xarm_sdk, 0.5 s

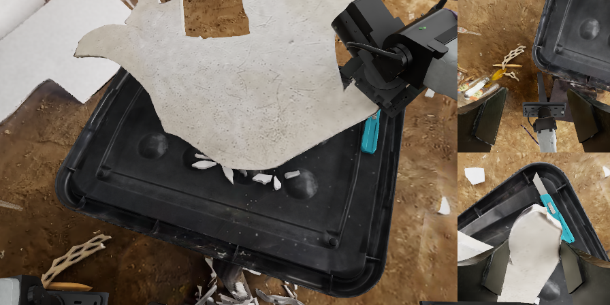R 402 -220 158, 56 -35 -75, -70 -68 -20, 70. L 278 447 302, 47 -1 -88, 0 -100 1, 87. Camera -1 0 709, 44 8 -90, 3 -100 -8
right.set_servo_cartesian([402.2, -220.3, 157.6, -165.2, -39.0, -55.2])
right.set_gripper_position(684)
left.set_servo_cartesian([277.7, 446.9, 302.3, 179.4, -27.9, 0.4])
left.set_gripper_position(850)

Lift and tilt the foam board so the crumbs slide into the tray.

right.set_servo_cartesian([260.0, -194.8, 88.3, -181.5, -20.6, -46.6])
right.set_gripper_position(285)
left.set_servo_cartesian([277.6, 446.9, 302.3, 179.4, -27.8, 0.4])
